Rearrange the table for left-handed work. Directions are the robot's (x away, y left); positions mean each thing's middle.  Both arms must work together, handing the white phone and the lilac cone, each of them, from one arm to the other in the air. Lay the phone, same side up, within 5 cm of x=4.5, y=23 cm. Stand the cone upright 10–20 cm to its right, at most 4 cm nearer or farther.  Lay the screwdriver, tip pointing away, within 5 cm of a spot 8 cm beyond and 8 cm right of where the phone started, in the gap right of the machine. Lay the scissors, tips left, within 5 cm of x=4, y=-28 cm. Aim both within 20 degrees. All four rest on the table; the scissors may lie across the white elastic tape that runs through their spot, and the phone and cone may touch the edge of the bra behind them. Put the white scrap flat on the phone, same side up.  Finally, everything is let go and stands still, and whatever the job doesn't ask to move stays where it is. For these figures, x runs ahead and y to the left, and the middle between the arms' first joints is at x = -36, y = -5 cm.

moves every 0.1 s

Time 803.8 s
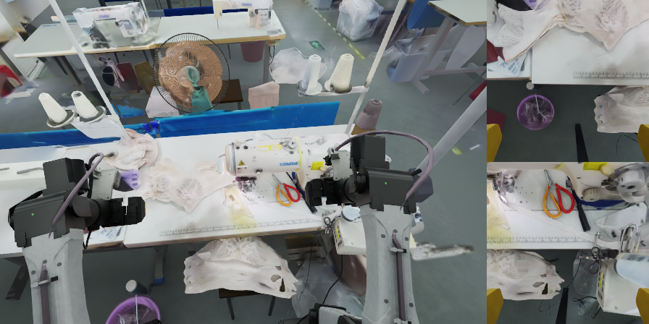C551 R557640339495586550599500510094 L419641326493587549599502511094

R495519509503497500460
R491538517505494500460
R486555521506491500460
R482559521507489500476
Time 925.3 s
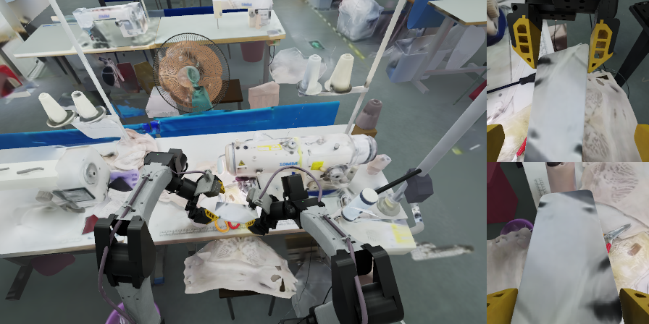C551 R503684346420557520523499597070 L481671347580559487485500401090

R492480495503492512490 L499504505
R492482495502493511490 L500503505
R492487493500494510490 L501503505
R493490493499495508490 L501503504
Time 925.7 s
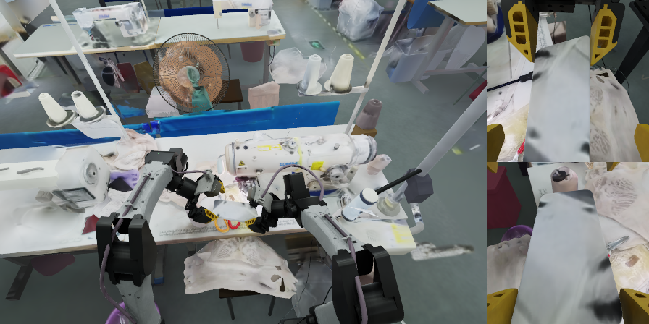C551 R502681346416552518520498598070 L481672348579559487484500401090

R494492494499496506490 L500501502
R496495495499497504490
R498497497500498503490
R499498499
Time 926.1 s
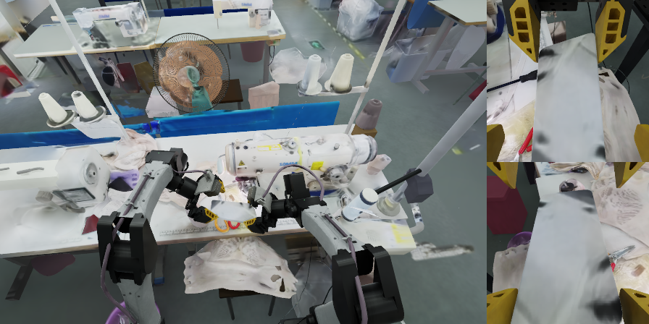C551 R501679345413548515517499599070 L481672348579559486483500401090

hold
hold
hold
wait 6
L507507500
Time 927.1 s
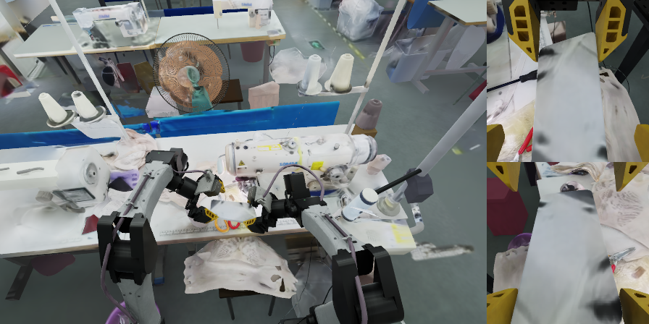C551 R500679345413547515516499599070 L481672348579559487483500401090

L512515499
L517520497
L520520490495500500500
L520515489495500499500
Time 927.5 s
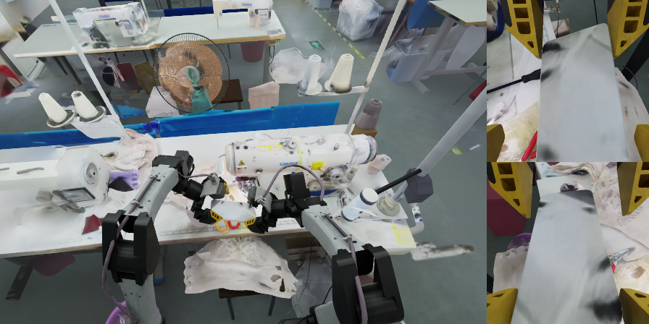C551 R501679345413547515517499599070 L485678349579560488483502401090

L517511489496499499500
L512505491497499499500
L507500491497499499500
L505496492
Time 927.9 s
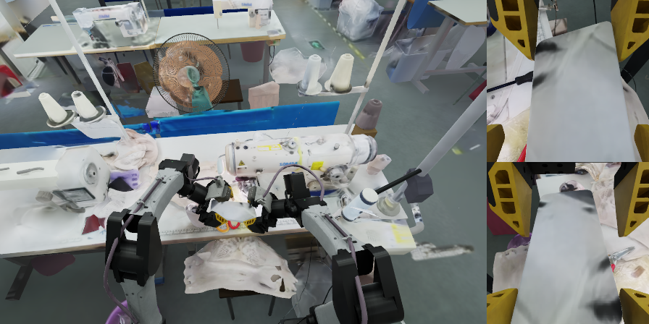C551 R501679345413547515517499599070 L487681349579560487484500401090

L504496493
L504496493
L504496493
L504494494
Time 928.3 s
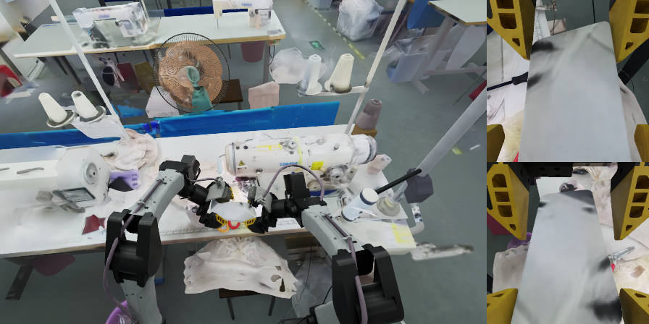C551 R501679345413547515517499599070 L488681348579559486484498401090

L503494496
L501495498
hold
hold
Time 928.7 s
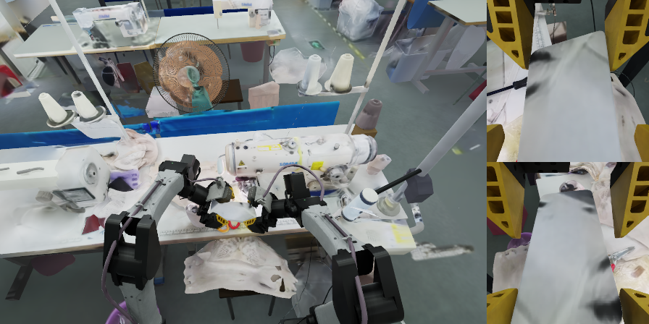C551 R501679345413547515517499599070 L488680347580559487484500401090

hold
hold
L500501500500500501460
L500501500500500501460
L500501500500500501477
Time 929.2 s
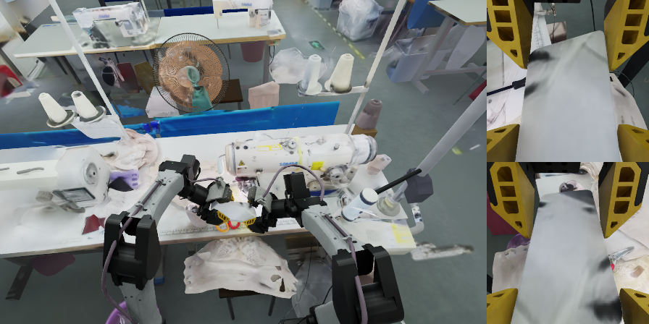C551 R501679345413547516517498599070 L488680347580559487484499401065

L500501500500500501481
L500501501500500501481
L499501501500500501481
R500501499499500500515
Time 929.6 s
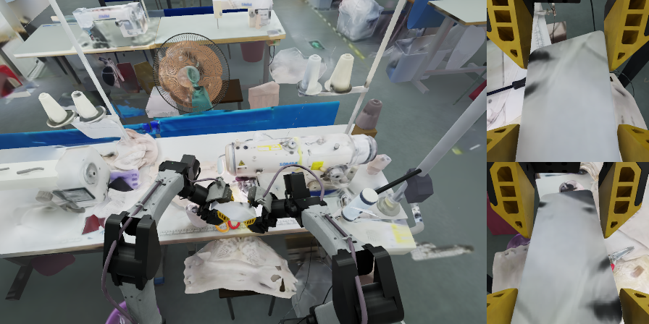C551 R501679345413547515517498599071 L488680347580559487484499401065

R500501499499500500515
R520492496499501499512 L482499504
R540483493498503497500 L465495508500499499490
R548484499497512492500 L444491514503495497490
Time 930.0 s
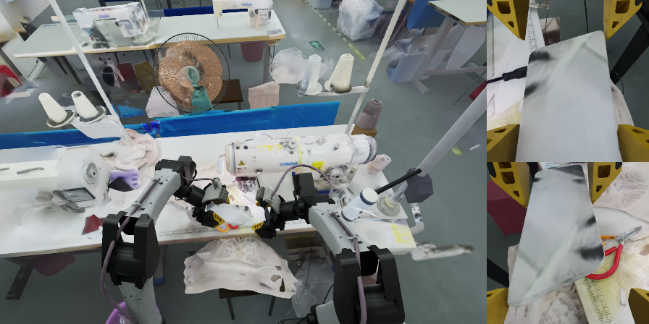C551 R509679342415551514521509597084 L482679345579560484485494401065

R544486505499517487500 L429492522507491496490
R532503506493522482500 L424494519507488496490
R525518508487526480500 L425495517508486496490
R519528510482530479500 L425498514507483495490
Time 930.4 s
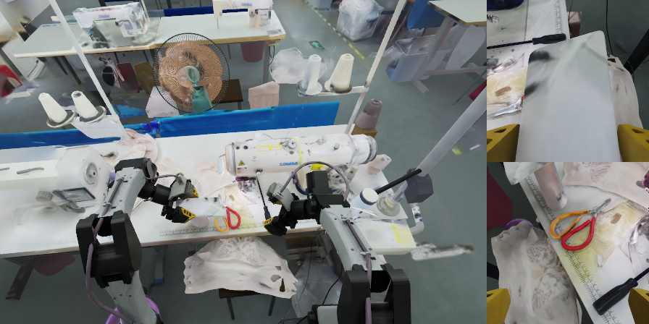C551 R518679345427563527541510591084 L457677350581559500503497400065

R516534510480533478500 L424500512505481495490
R513538509478535478500 L425506509503480494490
R514540510477536477500 L427512508502479493490
R514543513476537477500 L437523509501480494490
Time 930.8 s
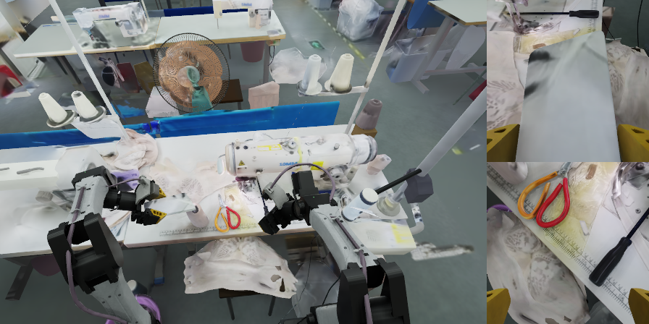C551 R519689347449581528566516573084 L431680351579558521526499403065

R514540516478538477500 L445530509500481495490
R513534518480537476500 L462543506498484496490
R512531519481537476500 L472553504495484496490
R510530521482536476500 L484557502494487496490
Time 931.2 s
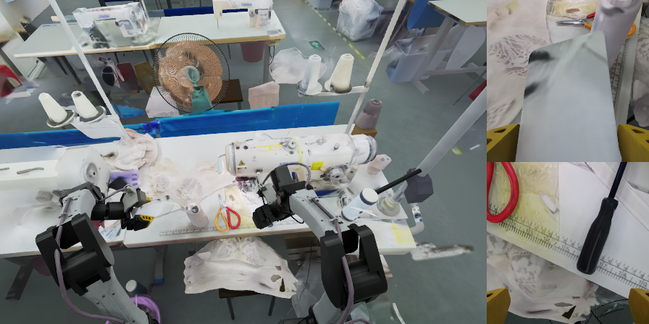C551 R520701351476596516588514545084 L417693355572559536541504409065

R509529521482535476500 L490557499492488496490
R508519516490526482500 L495551497492491496490
R508508512498517488500 L497544496493493496490
R507499506502509492500 L498535497494494495490
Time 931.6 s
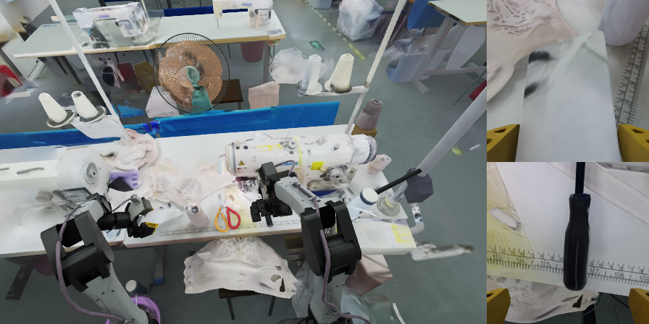C551 R521707355492599506597507522084 L416708355569561539548501412065

R505497504502505493500 L499530497496496495490
R504499502501503494500 L499525497497497496490
R504499501501502494500 L499522497497498496490
R503500501500501495500 L499516497498498496490
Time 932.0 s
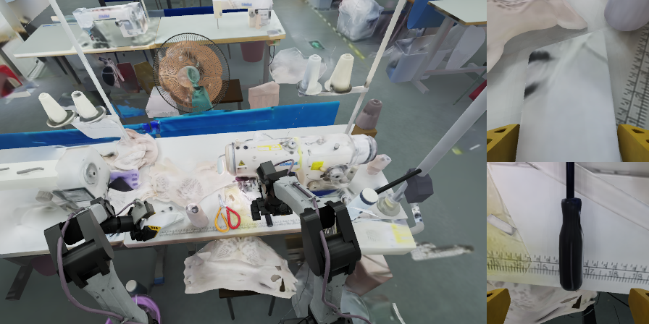C551 R522706356496600508598503519084 L416714355569561539550499413065

R503501500500501497500 L499511497498498496490
R501501501 L499508497499498497490
L499507498499499497490
L499506498499499497490
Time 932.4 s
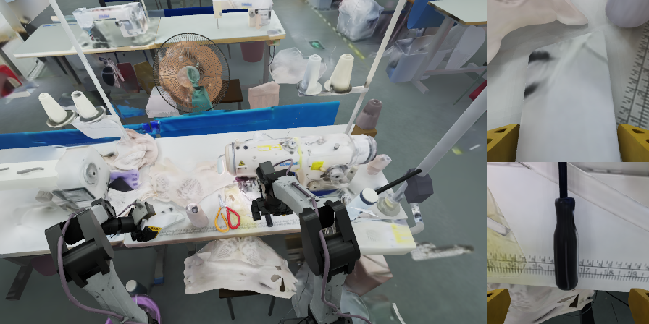C551 R522706356498600508598501518084 L416716355569561539550499413065

L499506498499499497490
L499505498499499497490
L499502499
hold
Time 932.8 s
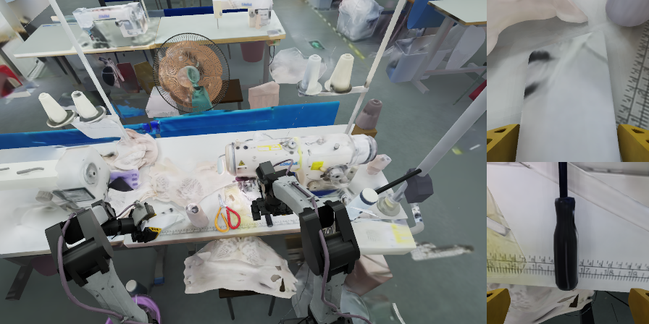C551 R522706356498600508598500518084 L416717354570560539551497414065

hold
hold
hold
hold
hold
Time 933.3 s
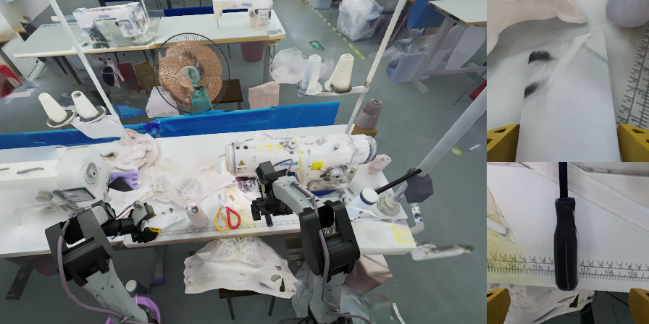C551 R522706356498600508598500518084 L416717354570559539551497414065

R500511495500500500460 L499501500500500501520
R500521490500500500460 L499500500500500501520
R501528488498500499473 L498488499500500501514
R504530485496501499490 L497475499
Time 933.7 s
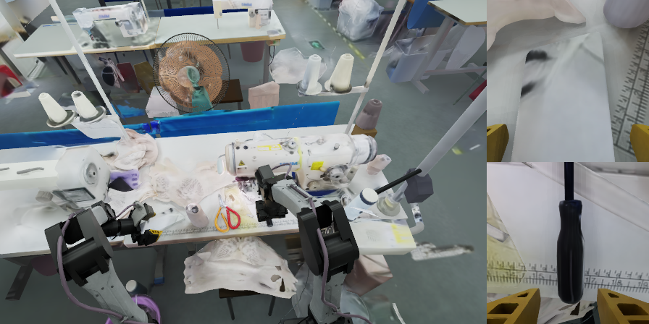C551 R521711356497599510598501519037 L417716353571559538551493414084

R503526491497501499495 L490462498
R504524491497501499500 L482451499506501504500
R504517491497501499500 L478447498508501506500
R505512490497501499500 L478449498509501507500
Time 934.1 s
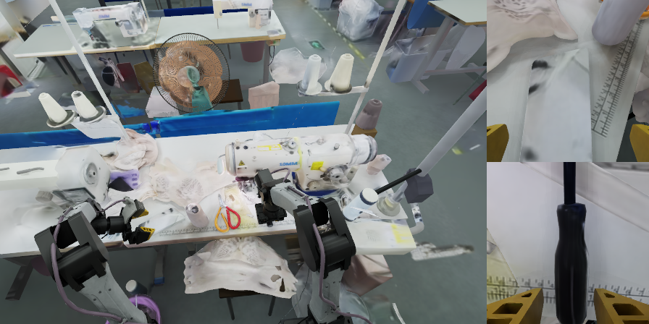C551 R521716356497599510598501519035 L412705351573558537552489416084

R504508491497501499500 L486464500508502507500
R504508491 L493478502507502507500
R504508491 L498486502505503506500
R504508491 L499488502504502505500
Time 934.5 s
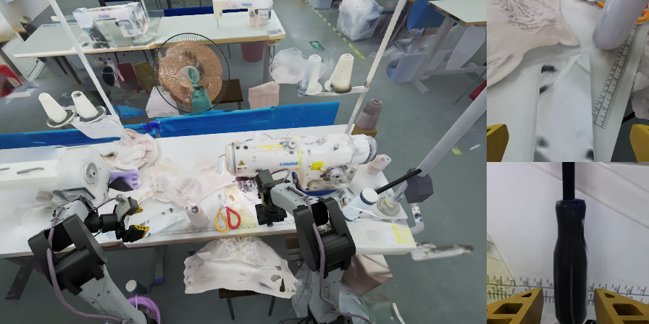C551 R521716355498600509598501519035 L410701350572558539552492415084

R503506493 L499488502504502505500
R502504496 L498488502504502505500
R501502498 L498489502503501504500
L499493501502501503500
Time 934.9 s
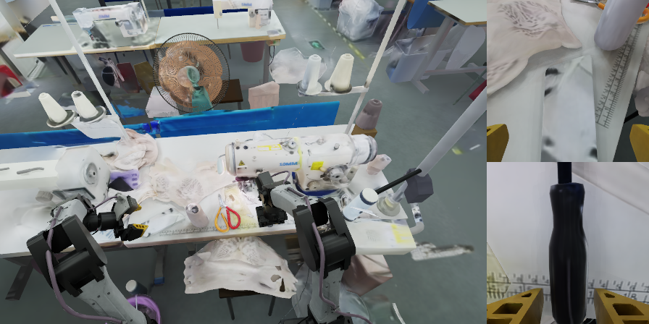C551 R522718354498600507598501518035 L409698351570559540552497414084

L501497500
hold
hold
hold
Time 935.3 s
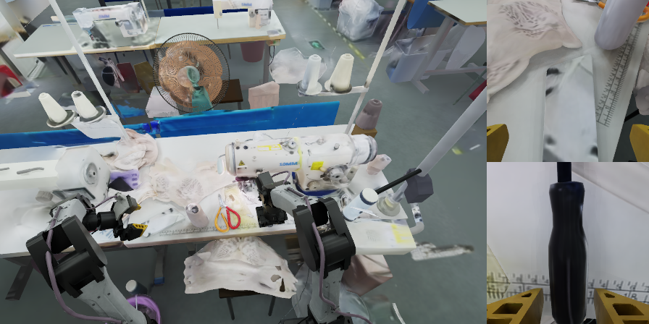C551 R522718353498600507598501518035 L409698351570560540551498414084

hold
R501500501500500500473
R500500500500500500473
R500500501500500500486
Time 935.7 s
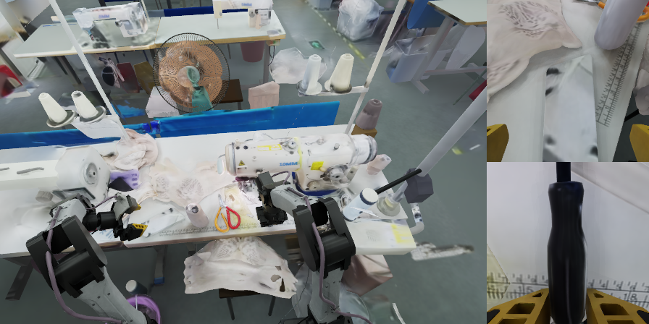C551 R522718353498600507598500518022 L409698351570560540551498414084

R501500500500500500486
R501489491501501500486
R502478482501503500490
R505464462502511499490
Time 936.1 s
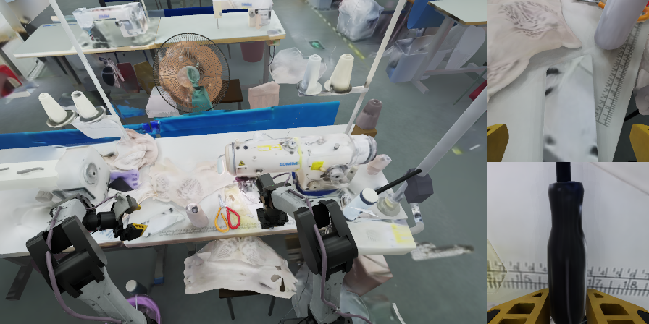C551 R523716349499600505599500516022 L409698351570560540551498414084

R505452451504517498490
R507447448507527496490
R511450449509535495490
R518459458508541493490
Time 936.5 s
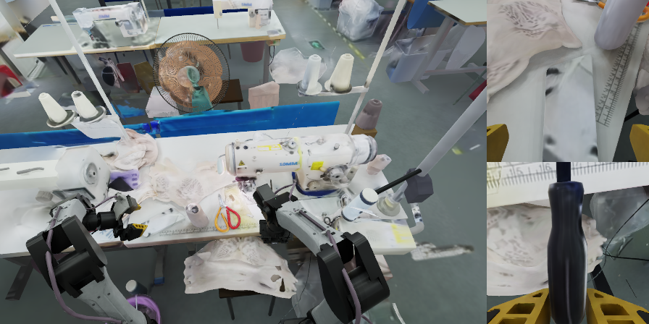C551 R525702329506600505600495493022 L409698351570560540551498414084

R524464467508544492490
R534466488509545491490
R542466501509545490490
R548464522510541489490
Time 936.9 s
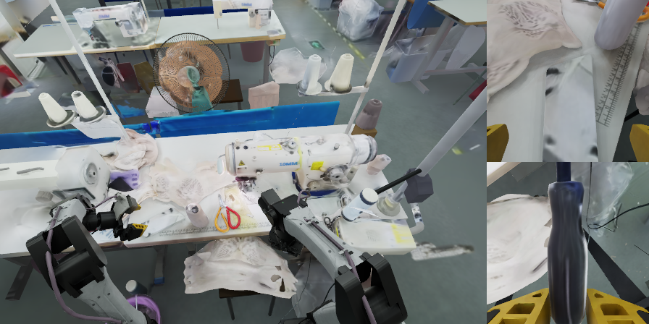C551 R535694321518598499586484452022 L409698351570560540551498414084

R552460540511537489490
R555463552509529489490
R559468554506523489490
R560470556505517490490
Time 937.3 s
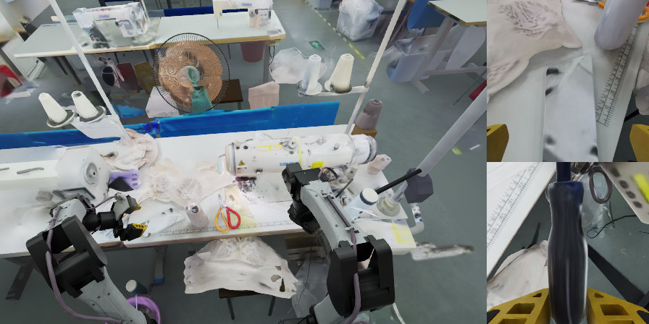C551 R552685337526597496563480425022 L409698351570560540551498414084

R561470556504512490490
R560473553502506492490
R559476549501502493490
R559480543500498495490
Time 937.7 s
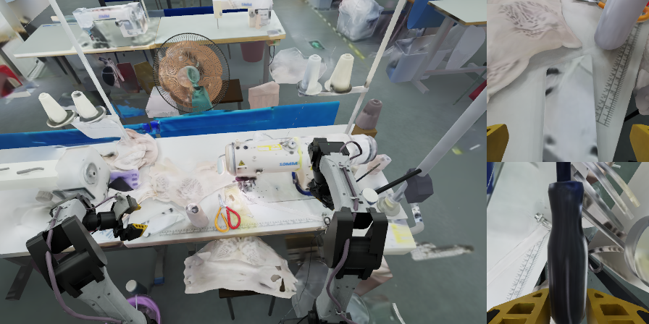C551 R570680355529595493552478418022 L409698351570560540551498414084

R560482539500494496490
R560488531499489498490
R559492524499484500490
R557502513497475503490
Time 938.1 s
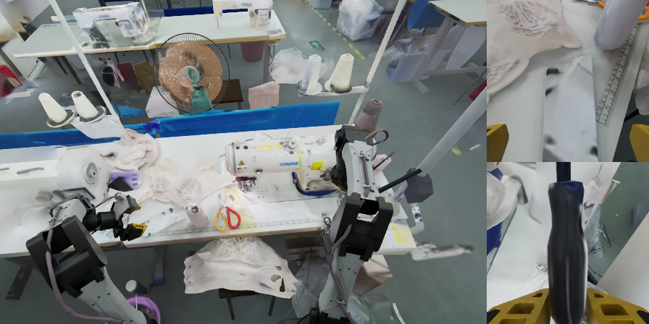C551 R589680365529596494557478421022 L409698351570560540551498414084

R554509506496467506490
R545517501495460508490
R536524497493456509490
R525536494490455510490
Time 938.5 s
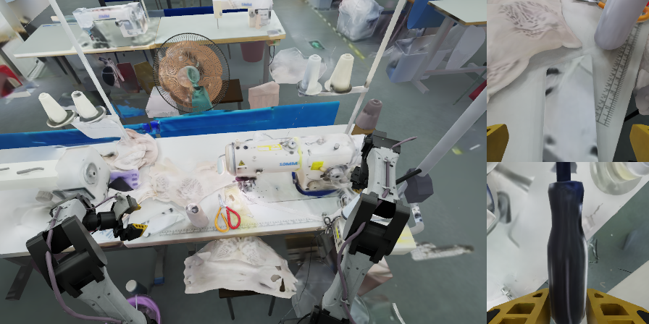C551 R605687365522598499581481444022 L409698351570560540551498414084

R519545494488456510490
R511546496487462508490
R506542497488468506490
R502532500492475503490
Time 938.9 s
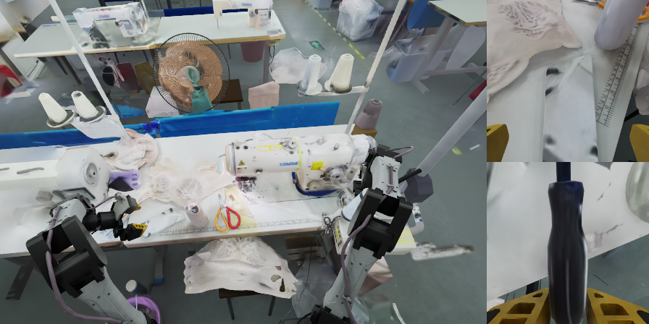C551 R609702364515599493596484477022 L409698351570560540551498414084

R501525501495481501490
R499519500496485501490
R498516500496488501490
R499510500497491500490
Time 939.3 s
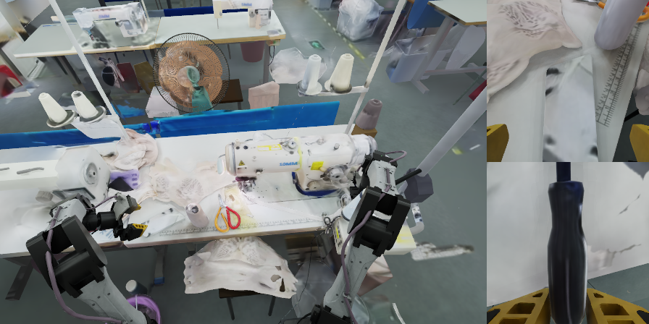C551 R609709364514599492598485490022 L409698351570560540551498414084

R501504500499494500490
R500502498499496500490
R500501498498497500490
R500500497498497500490
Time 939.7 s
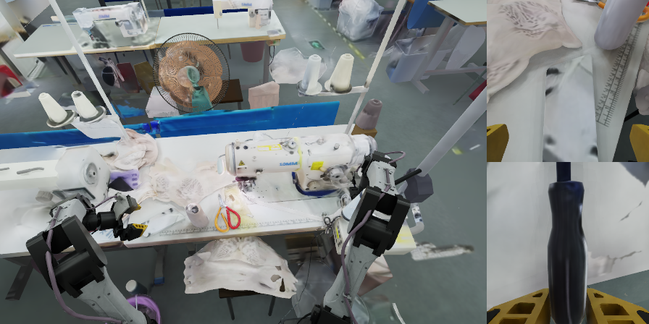C551 R610710364515599492598485492022 L409698351570560540551498414084

R500500497498497500490
R500500498499497500490
hold
R500500498
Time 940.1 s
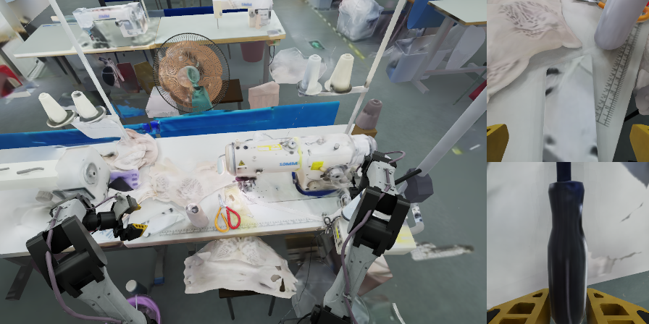C551 R610710364515599492599485493022 L409698351570560540551498414084

hold
R500500499499500500514
R500500499499500500509
R500500500500500500506
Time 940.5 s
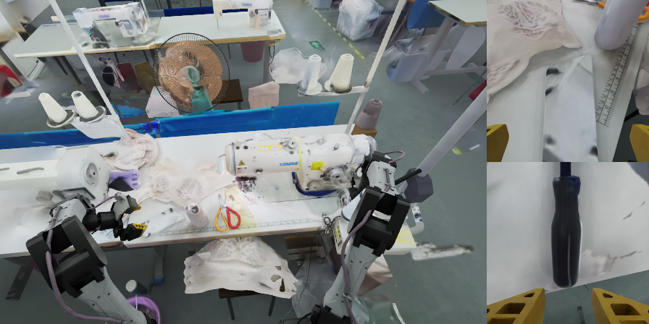C551 R610710364515599491599485495032 L409698351570560540551498414084

hold
hold
hold
hold
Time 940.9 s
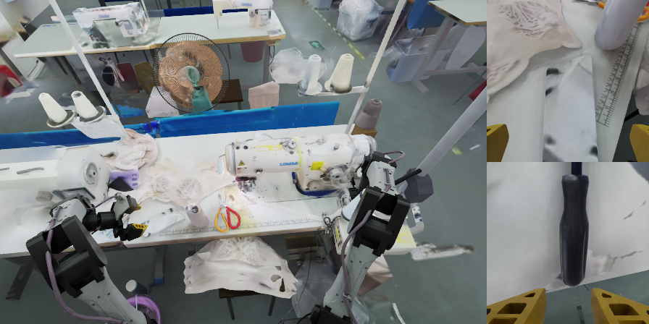C551 R610710364515599491599485496031 L409698351570560540551498414084

R500488500501502500500
R500476500501503500500
R501461501505508499500
R504449506511513497500
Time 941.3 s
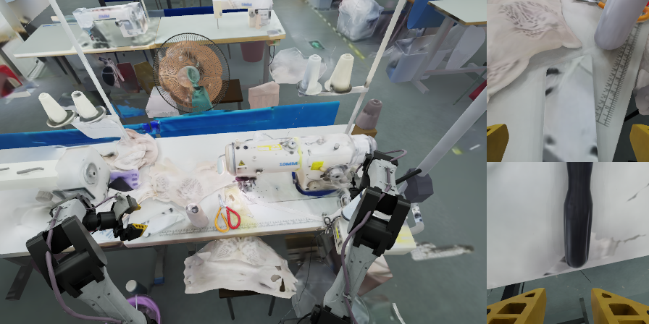C551 R608707361512598487599487494031 L409698351570560540551498414084

R497442508514521495500
R490433512518527492500
R486433516520533490500
R480439518519536489500
